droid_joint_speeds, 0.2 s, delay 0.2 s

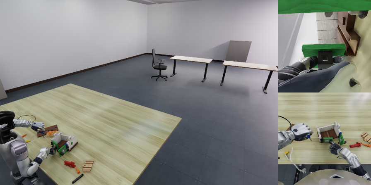R joints 4 -13 23 -17 96 20 -63, 256 -21 62, 86 51 -2, -4 2 -100, 24, tips -5 78 133, -2 115 132, -11 81 87, -26 81 86, -39 85 77. L joints -48 100 -64 -43 15 7 -5, 247 129 189, 10 -8 -99, 73 -67 13, 15, tips 4 82 131, 2 112 132, 12 82 88, 27 82 88, 40 85 79. Camera -206 -1270 1109, 76 50 -41, 55 -84 0

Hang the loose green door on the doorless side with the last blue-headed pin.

[0.05, 0.22, -0.12, 0.01, -0.16, 0.18, -0.05, 1.00, 0.000, 0.000, 0.000, 0.000, 0.000, 0.000, 0.000, 0.000, 0.000, 0.000, 0.000, 0.000, 0.000, 0.000, 0.000, 0.00, 0.00, 0.00, 0.00, 0.00, 0.00, 0.00, 1.00, 0.000, 0.000, 0.000, 0.000, 0.000, 0.000, 0.000, 0.000, 0.000, 0.000, 0.000, 0.000, 0.000, 0.000, 0.000]
